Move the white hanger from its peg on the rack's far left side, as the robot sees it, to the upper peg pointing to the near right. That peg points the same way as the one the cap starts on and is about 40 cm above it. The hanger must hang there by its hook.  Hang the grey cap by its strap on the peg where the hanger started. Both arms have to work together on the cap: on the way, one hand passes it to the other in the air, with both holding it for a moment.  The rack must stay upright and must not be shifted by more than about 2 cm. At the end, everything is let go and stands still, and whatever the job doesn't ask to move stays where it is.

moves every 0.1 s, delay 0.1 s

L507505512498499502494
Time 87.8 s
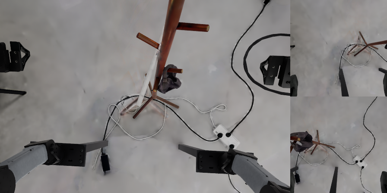C580 R584634291501588548600501496098 L407636302504588547600498495098

L515510524497498504494
L518513534496497506500
L518512534498494508493
L520507532501492510493
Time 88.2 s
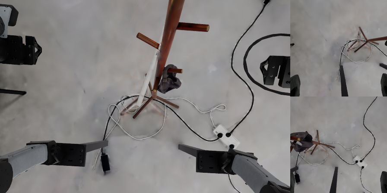C580 R584634291501588548600501496098 L414642308503591540600501491091

L521503530504491510500
L523502527508491510491
L525503524510491510491
L527505519510492510500
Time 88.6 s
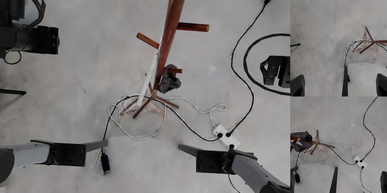C580 R584634291501588548600501496098 L425646317494591542599510493080

L528513513510492509491
L529516511511492509491
L529515508512493508500
L529513507514494506493
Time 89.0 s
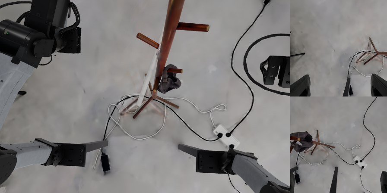C580 R584634291501588548600501496098 L438651321487585552598518495070

L529513505515495505493
L529513502515496504500
L530510499516497502493
L530509498516498501493
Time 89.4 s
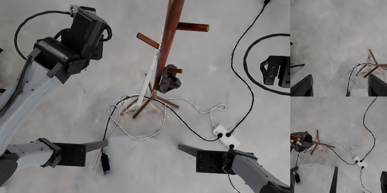C580 R584634291501588548600501496098 L452658322486576563598521497061

L530508496516499500500
L530506494516499499500
L529506491516500498500
L529506490515500497500
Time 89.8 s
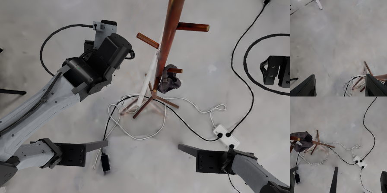C580 R584634291501588548600501496098 L467664319492564576598518495057

L528507486514501497500
L528506484514502496500
L527508482514502496500
L525507478513503496500
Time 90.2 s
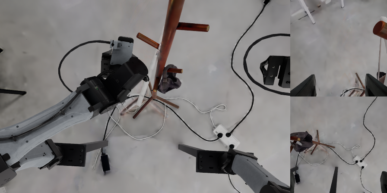C580 R584634291501588548600501496098 L478667314501555584599514490057

L523506475513503495500
L521506473512503495500
L517504469512504495500
L513502466512505495500
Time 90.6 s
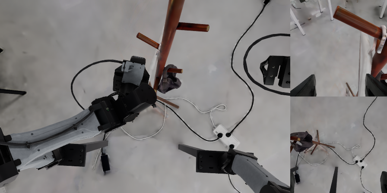C580 R584634291501588548600501496098 L490672303514542590598507482057

L509500467511505495500
L503494478508502496500
L498489482508502497500
L495488483507502497500
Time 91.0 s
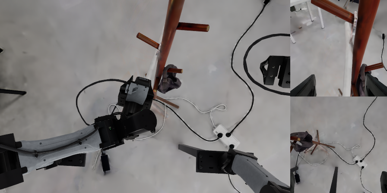C580 R584634291501588548600501496098 L493674294523535591597503475057

L495489481507503498500
L496489484506502498500
L496490488505502498500
L496490491505501498500
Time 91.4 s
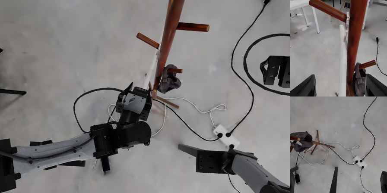C580 R584634291501588548600501496098 L493674288528531591595503470057

L496490492505501498500
L497491491504501499500
L497492492504500499500
L497491492504500498500
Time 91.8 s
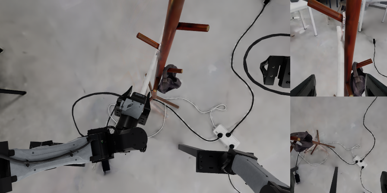C580 R584634291501588548600501496098 L492673285531528591594502467057

L496492496503499499500
L496491498503499499500
L497491500503499499500
L497492500502499499500
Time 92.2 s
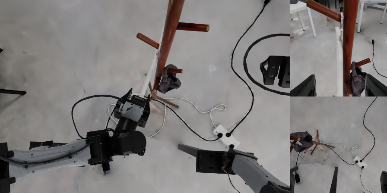C580 R584634291501588548600501496098 L492673284532527591594503466057

L497492500
L497492500502498498500
L498494500
L499497500
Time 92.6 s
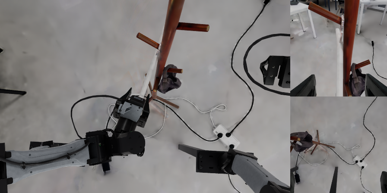C580 R584634291501588548600501496098 L492672284532526591594502467057

L499498500
hold
hold
hold
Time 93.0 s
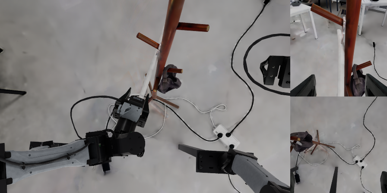C580 R584634291501588548600501496098 L491671284531525592595502467057

hold
R501508513499496503500 L503511507498500502500
R502516525498492505500 L506523514495500503500
R502523536496489508500 L509535518493501506500
R501518528497491507500 L509530515493501505500
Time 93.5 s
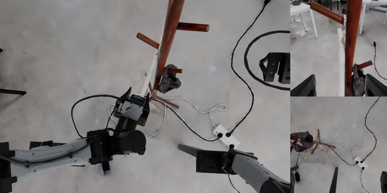C580 R585637295498589546600503500098 L492675285530527592595503468057

R500516528500490508494 L511528515493502503500
R500513531503489508494 L514527518493502502500
R501519536501488510500 L515533522492501503500
R500514528501490508500 L515524516493502502500
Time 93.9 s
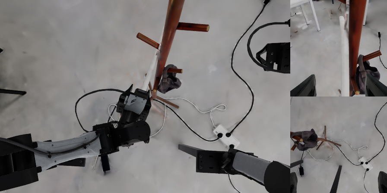C580 R587647305485590540599512510093 L493687291526536590595509469057

R500513528503490508500 L515523517493502501500
R500511530507490508500 L516524519493501501500
R502518535506488510500 L516532523492501503500
R501515525504491509500 L513525517494501502500
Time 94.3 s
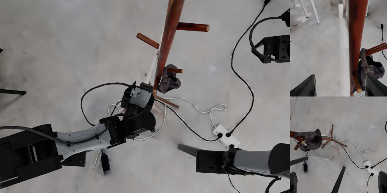C580 R587655314475589539596519519093 L495695296524543587594511468057

R499518524505490509492 L513522518495502500500
R498518525509490509492 L514521521496502499500
R498528526508488510500 L514526525496501501500
R497527516503491509500 L511522518496501501500
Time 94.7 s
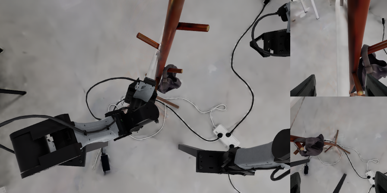C580 R588662322466584542593523530085 L497702301524546586594511468057

R493530511503490509493 L511518518497502500500
R491531511507489509493 L511516521
R489538512508488510500 L511519525
R491531507505491509500 L508518518
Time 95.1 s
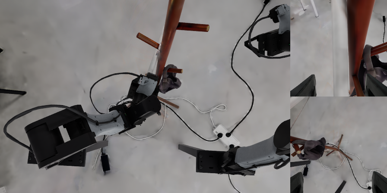C580 R587671326458580542588525539079 L499706305524547585594510468057

R487531501505491507493 L508513514
R484530500509490506493 L509509513
R479536497509488506500 L509508515
R482524496506490505500 L506508512
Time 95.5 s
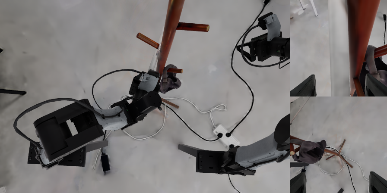C580 R585683327452576544584525549072 L500709308524548585594511467057

R480524494507490504494 L505507509
R476528493509489503494 L505506507
R470535488508487503500 L505505507
R476522490506490503500 L505505507
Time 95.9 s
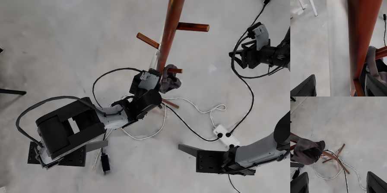C580 R579695325447572546578520559067 L500710309524548584594511467057

R477521490507490503500 L505505507499500499480
R476525488508489502500 L503504505499500499480
R471532483508488502500 L502503502500500500491
R476524486505490502500 L501501502
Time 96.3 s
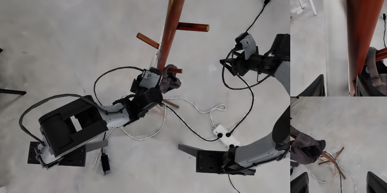C580 R574703322444568548572512568067 L501711311525548584594510467037

R476525485504490502500 L501500501500500500462
R476528485506489501500 L500500500500500500462
R471534480506488501500 L501500499500501500481
R477527482503490502500 L503500498500501500481
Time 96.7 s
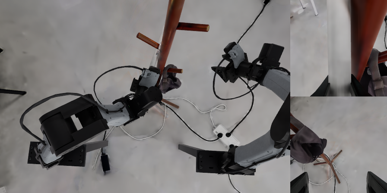C580 R568712319442566547566504575067 L501711312524548585594510468020

R477525481503490501500 L503500498500501500481
R477526483505490500500 L502500498
R472533477505489500500
R477526479501491501500
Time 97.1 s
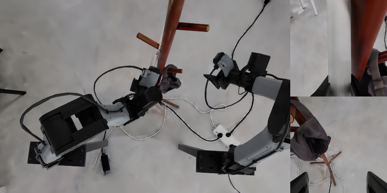C580 R562719315440565547560497580067 L501711312524548585594510468020

R479526479501491500500
R478526482504491499500
R475534476503490498500
R480528477499492499500
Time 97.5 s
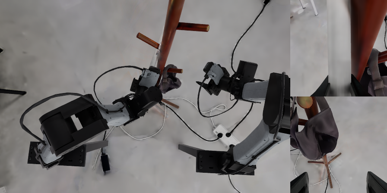C580 R556727310438564545552491585067 L501711312524548585594510468020

R483528479499493498500 L501496500
R482529483502492497500 L500492500
R478536477501491496500 L500488500
R484529478499493497500 L500487501
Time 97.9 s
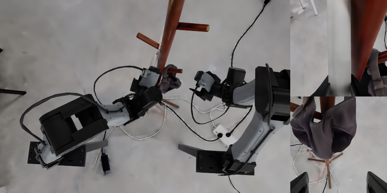C580 R549737304436565541543486589067 L501711311523548584594510468020

R492516486498497498500 L500480502
R497506495 L500474504
R497503498 L500467508
R496503496 L501461511502501497490
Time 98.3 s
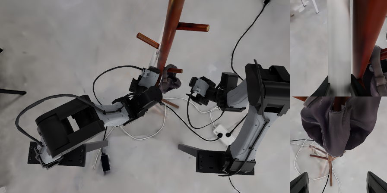C580 R548741302437567540541486590067 L499711311522551583594513467020

R496503496 L500455517503501496490
R496503496 L498451522504500495490
R497503496 L489451525504499495490
R498502497 L479452526504498495490
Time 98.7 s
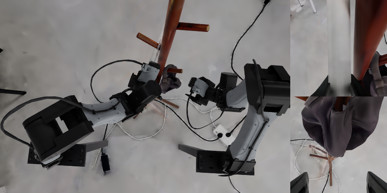C580 R547741302437567539541486590067 L499704314524552582593513464020

R499500498 L470454525504497496490
L467458522504498497490
L468466516503498498490
L475479507
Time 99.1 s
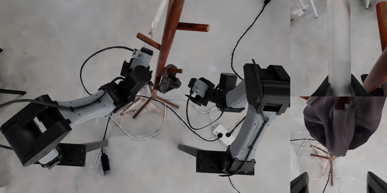C580 R547742301437567539540486590067 L492691323526549583593510466020

L477486504
L477487503
L475485505
L477483505502498499490
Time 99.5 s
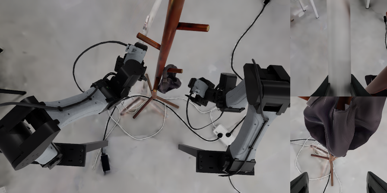C580 R547742301437567538541487590067 L489690324526550583593510465020

L480484503502498498490
L481487502
L481487502
L481487502501497499490
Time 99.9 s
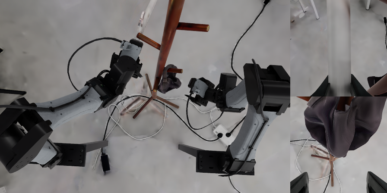C580 R547741301436567538540487590067 L486687326527549583593510464020

L481487502501497499490
L484488501501497499490
L486490500501497499490
L488491499501497499490
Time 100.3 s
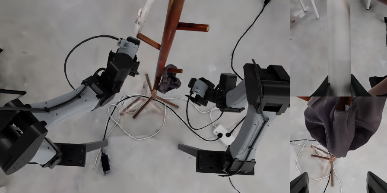C580 R547741301436567538540487590067 L484686327527550582593510464020

L488491500501497499490
L488490500502497498490
L490491501502497498490
L494496500
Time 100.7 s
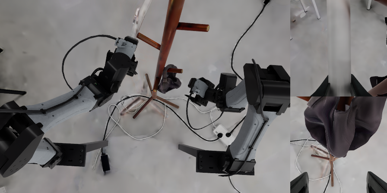C580 R547741301436567538540487590067 L482685327526549583593510465020

L497499500
L497500500
L498499501
L499498501
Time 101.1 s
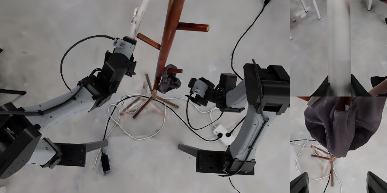C580 R547741301436567538540487590067 L481684326526549583593510465020

L499498501
hold
hold
hold
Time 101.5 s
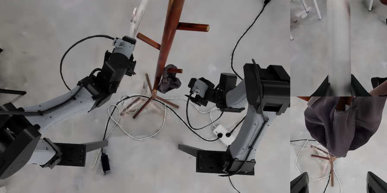C580 R547741301436567538540487590067 L481684327525549584594510466020

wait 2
R492511505 L492513496494496500490
R484521510 L485526491489491500490
R484524509 L484526491489491500490
R484528513 L485529488487489500490
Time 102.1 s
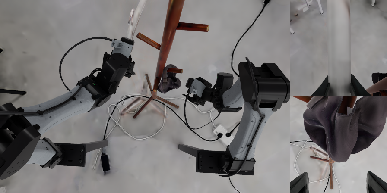C580 R542746302435566537539487591067 L477688324520555581595508471020

R483529519 L484534483484489500490
R486525516 L488528486487491500490
R490521511 L496525480488492500490
R493516511 L499528471485493503490
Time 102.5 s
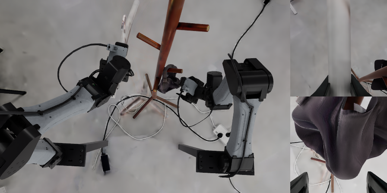C580 R538752305435566537539487591067 L472695320512565575597506479020

R493514512 L501525471486494503490
R494512510 L509516469488497502490
R495512509 L513511466488499503490
R495511510 L516507463488501504490
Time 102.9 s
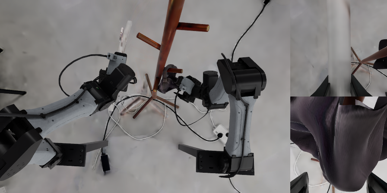C580 R535755307435567537540488591067 L469704306502580561598511482020

R496509508 L521497465491502503490
R498507507 L523492465492503502490
R500506506 L523489464492504502490
R500505506 L520488478496503500490
